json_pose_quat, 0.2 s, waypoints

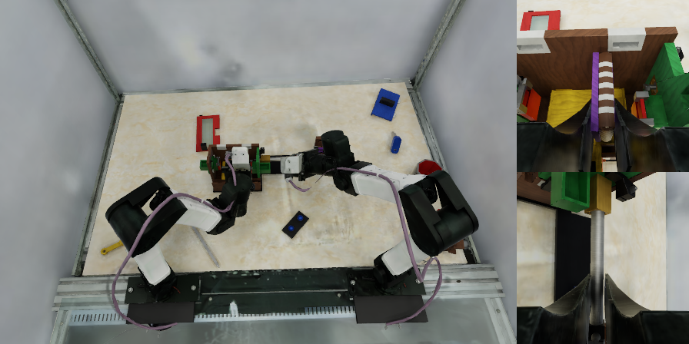R 350 -73 110, 44 77 -46, 73 -2 68, 13. L 342 82 100, 98 -4 -19, -5 -100 0, 16. Camera -194 7 963, 51 2 -86, -2 -100 -4
{"right": {"position": [0.350, -0.073, 0.110], "rotation": [0.047, -0.490, -0.700, -0.517], "gripper": 0.013}, "left": {"position": [0.342, 0.082, 0.100], "rotation": [0.014, 0.770, -0.018, 0.638], "gripper": 0.016}}

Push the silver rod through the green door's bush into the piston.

{"right": {"position": [0.353, -0.071, 0.110], "rotation": [0.107, -0.536, -0.691, -0.472], "gripper": 0.000}, "left": {"gripper": 0.000}}
